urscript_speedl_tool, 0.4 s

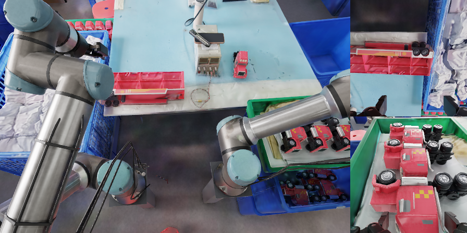R 827 871 381, -67 74 -2, -3 -1 100, 87. L -298 516 511, -2 88 48, -100 0 -6, 87. Camera 930, -1 88 47, 100 1 0

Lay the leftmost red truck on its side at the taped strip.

speedl(in_tool([0.120, 0.081, -0.032, 0.04, -0.02, -0.37]), a=5) # right
rq_move(0) # right
speedl(in_tool([0.000, 0.000, 0.000, 0.00, 0.00, 0.00]), a=5) # left
rq_move(1) # left
